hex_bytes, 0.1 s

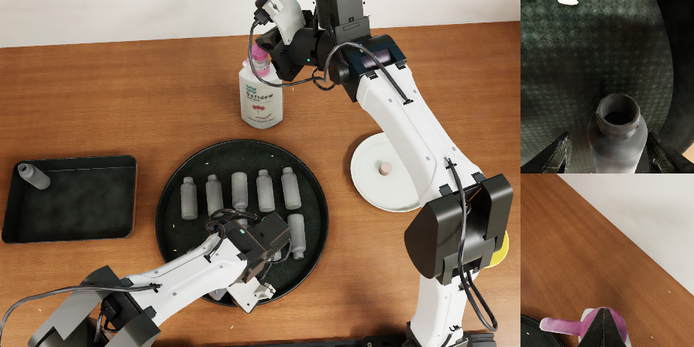R -10 615 492, -70 51 49, 57 0 82, 0. L -112 859 147, -34 93 14, -60 -11 -79, 48. Camera 891, -2 93 37, 100 2 0

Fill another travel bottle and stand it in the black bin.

800800800800800800FF78017FD7FB80080080078A
